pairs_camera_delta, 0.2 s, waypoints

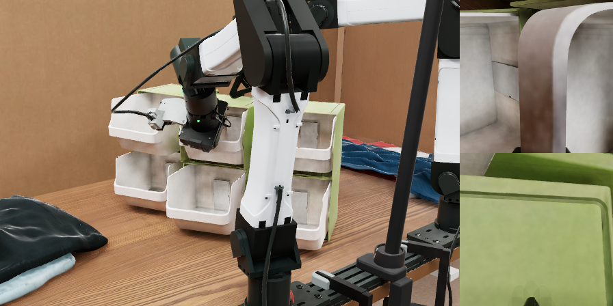R 12 -129 1265, -69 59 42, 33 -26 91, 0. L -44 -17 1184, 5 51 86, 30 -83 48, 16. Camera 489, 0 -96 -27

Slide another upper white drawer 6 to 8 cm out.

R: position x=-1 y=+20 z=-1 rotation rx=-1.3 ry=+0.9 rz=-3.7 | L: position x=-6 y=+4 z=-15 rotation rx=-0.3 ry=-0.3 rz=+0.0 grip=-4
